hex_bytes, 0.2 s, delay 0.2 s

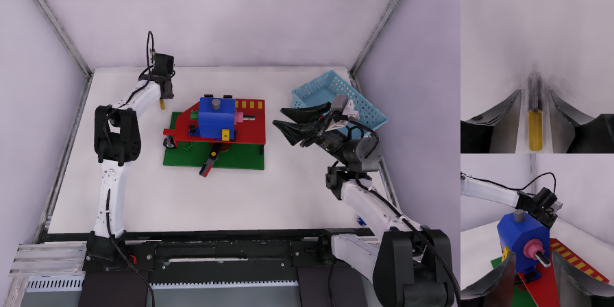R 139 532 386, -81 -29 50, 53 1 85, 39. L -273 813 697, -31 69 65, 95 20 25, 27. Camera 837, 1 88 47, 100 -1 0

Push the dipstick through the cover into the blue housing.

8008008008008008008A27F38098128007FC80CBC3
